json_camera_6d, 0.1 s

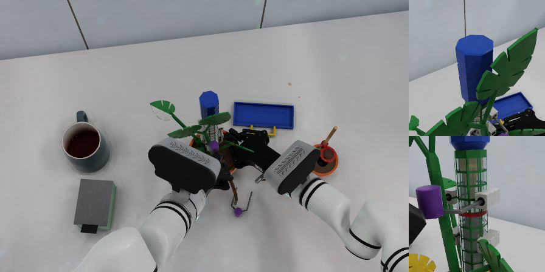R 53 -2 1032, -65 -49 58, 71 -66 24, 5. L 22 39 912, 33 -39 86, 90 41 -16, 0. Camera 1030, 0 -35 -94
{"right": {"position": [0.053, -0.002, 1.032], "rotation": [-0.262, -0.573, -0.777, 0.713, -0.657, 0.244], "gripper": 0.005}, "left": {"position": [0.022, 0.039, 0.912], "rotation": [0.290, -0.826, -0.483, 0.897, 0.411, -0.164], "gripper": 0.000}}

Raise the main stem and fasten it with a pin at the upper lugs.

{"right": {"position": [0.053, -0.002, 1.032], "rotation": [-0.262, -0.574, -0.776, 0.714, -0.656, 0.244], "gripper": 0.000}, "left": {"position": [0.026, 0.042, 0.909], "rotation": [0.241, -0.853, -0.462, 0.930, 0.339, -0.141], "gripper": 0.000}}
